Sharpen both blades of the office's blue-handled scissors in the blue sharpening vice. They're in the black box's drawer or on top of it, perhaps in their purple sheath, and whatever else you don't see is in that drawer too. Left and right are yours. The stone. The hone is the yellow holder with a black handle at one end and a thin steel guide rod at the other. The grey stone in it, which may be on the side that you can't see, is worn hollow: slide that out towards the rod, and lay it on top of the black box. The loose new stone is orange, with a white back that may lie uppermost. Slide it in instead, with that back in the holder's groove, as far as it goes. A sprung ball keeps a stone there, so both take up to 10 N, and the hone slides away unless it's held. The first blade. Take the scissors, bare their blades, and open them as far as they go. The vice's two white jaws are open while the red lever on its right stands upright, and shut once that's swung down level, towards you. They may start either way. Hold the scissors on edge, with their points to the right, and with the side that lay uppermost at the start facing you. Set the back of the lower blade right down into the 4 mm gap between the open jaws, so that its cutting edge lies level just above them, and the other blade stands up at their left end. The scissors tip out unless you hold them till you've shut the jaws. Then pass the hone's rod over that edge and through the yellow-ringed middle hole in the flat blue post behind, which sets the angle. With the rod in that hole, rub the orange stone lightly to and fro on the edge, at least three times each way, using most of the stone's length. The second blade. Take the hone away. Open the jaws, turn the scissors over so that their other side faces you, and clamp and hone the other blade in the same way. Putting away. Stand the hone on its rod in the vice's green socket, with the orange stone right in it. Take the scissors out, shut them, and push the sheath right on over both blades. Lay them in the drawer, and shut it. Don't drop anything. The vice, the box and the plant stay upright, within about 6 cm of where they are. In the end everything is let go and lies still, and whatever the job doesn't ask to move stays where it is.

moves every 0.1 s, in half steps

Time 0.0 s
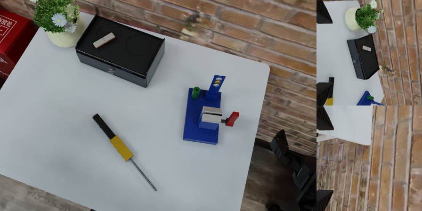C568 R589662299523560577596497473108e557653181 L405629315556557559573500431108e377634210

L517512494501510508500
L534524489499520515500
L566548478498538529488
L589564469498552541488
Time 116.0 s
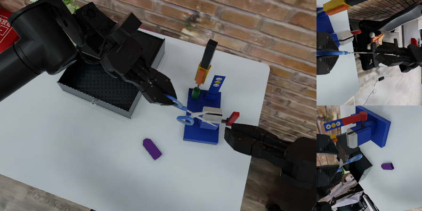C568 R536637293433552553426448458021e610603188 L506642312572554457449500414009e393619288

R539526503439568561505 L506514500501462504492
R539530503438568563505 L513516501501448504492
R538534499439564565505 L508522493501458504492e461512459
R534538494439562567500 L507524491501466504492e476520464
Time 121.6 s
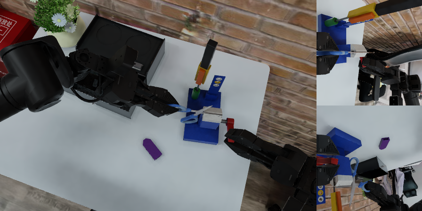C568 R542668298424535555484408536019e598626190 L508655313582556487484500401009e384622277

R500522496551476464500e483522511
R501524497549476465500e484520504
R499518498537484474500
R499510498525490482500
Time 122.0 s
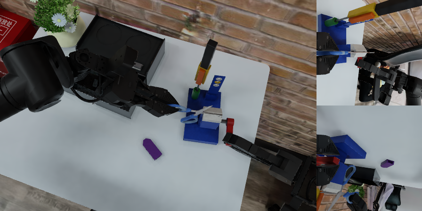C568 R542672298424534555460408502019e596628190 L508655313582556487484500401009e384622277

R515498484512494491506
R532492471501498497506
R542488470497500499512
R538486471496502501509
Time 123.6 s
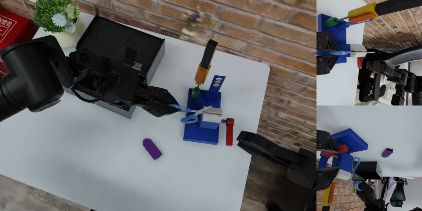C568 R548660296424536554471407520031e600623190 L508655312582556487484500401009e384622277

R484430542457516529500
R484430542453516528500
R476426545443518531506
R472418551438520535506
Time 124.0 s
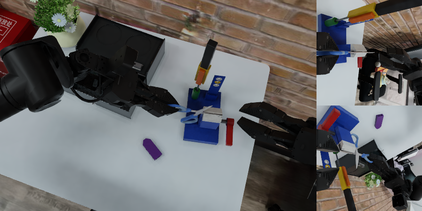C568 R545644307423537551499419558034e603618194 L508655312582556487484500401009e384622277

R467420548437520536506
R467424550437522536500
R467430550438522535500
R467434550440520533500
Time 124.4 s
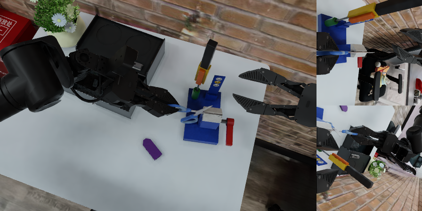C568 R540630318421539547531459586038e604614201 L508655312582556487484500401009e384622277

R462440554442520532500
R458444558443520531500
R441472554465512519500
R433496548484506510500
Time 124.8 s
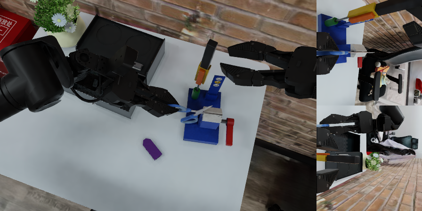C568 R531623330419540544546496589038e600612216 L508655312582556487484500401009e384622277

R437518532491500505500
R451520522
R474512512500500500462
R490504502500500500462
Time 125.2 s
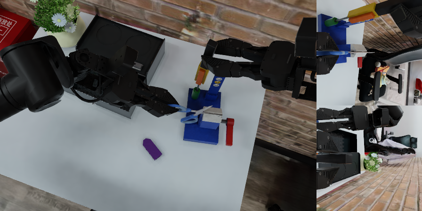C568 R523625334419540543546498589023e596614222 L508655312582556487484500401009e384622277

R497502499500500500473
R499502498500500500483
R500502500500500500483
R500502500500500500483
R500480500
R500458500
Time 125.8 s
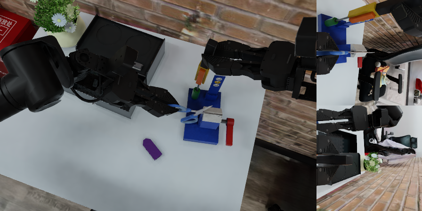C568 R523625333419540543546499589018e596614222 L508655312582556487484500401009e384622277

R499420498
R500396494504496499490
R506420440523480492490
R512456393540464487490e537508422
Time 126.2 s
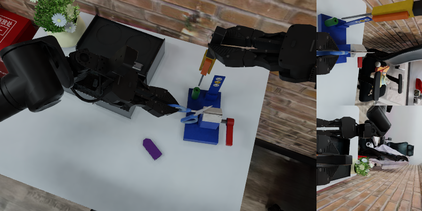C568 R524607325416538539536487592018e600609219 L508655312582556487484500401009e384622277

R521500371545464483490e539522392
R517510368549468484490
R511532368553478483490
R506552376557488486490
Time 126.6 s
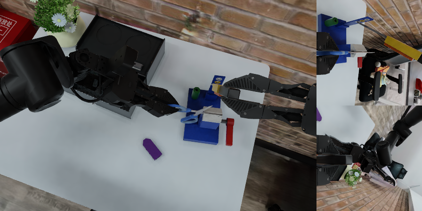C568 R527609299414534537515446583018e607610194 L508655312582556487484500401009e384622277

R496572380557494487490
R496582386558498489490
R494584408546496492490e497476418
R494582432536498493490e488506451
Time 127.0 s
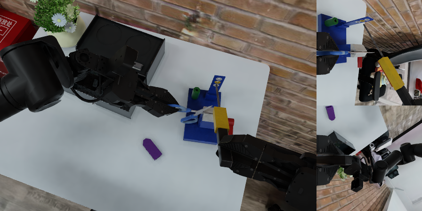C568 R526623280415523547507415553018e608605173 L508655312582556487484500401009e384622277

R499572462535500498490
R498570471531500497490
R501556487525502499490
R500544489521500499490
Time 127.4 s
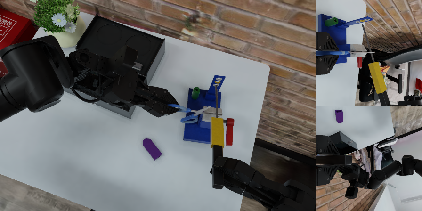C568 R525637274415515551503406533018e603613168 L508655312582556487484500401009e384622277

R501522497513502500490
hold
R501496502
R499496503
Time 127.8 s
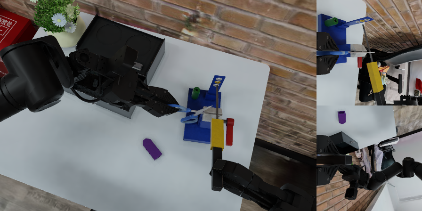C568 R526639274416513552504405530018e602616168 L508655312582556487484500401009e384622277

R499496503
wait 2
R503498508
R509500512500498500490
R507504514
R504504516
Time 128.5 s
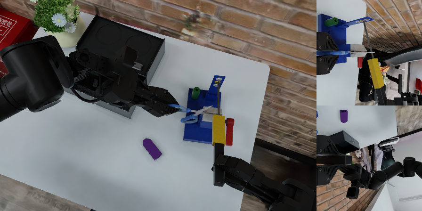C568 R527639276415513552503405529018e601618170 L508655312582556487484500401009e384622277

R501504515
R503504514
R501500508
hold
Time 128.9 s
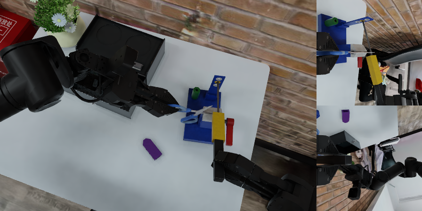C568 R527640278415513551503405530018e601620172 L508655312582556487484500401009e384622277

hold
hold
R502502512
R504506522
R504510522502500499490
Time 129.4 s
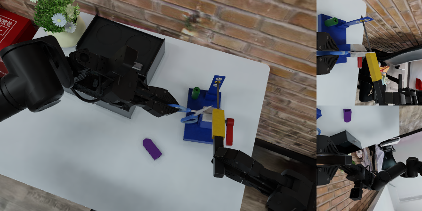C568 R527641280415513551503405530018e600621174 L508655312582556487484500401009e384622277

R502512518504500499490
R501514508506500500490
R500518500506500500490
R503514514
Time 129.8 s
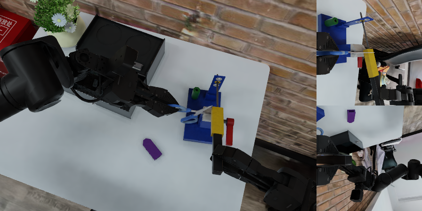C568 R528644283415512552503403526018e598625177 L508655312582556487484500401009e384622277

R505512532
R508516550
R507518559
R507516555
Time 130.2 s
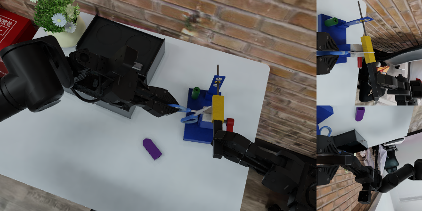C568 R529647293415511552503403526018e596629186 L508655312582556487484500401009e384622277

R506512545
R502508523
R500504506
R498498482
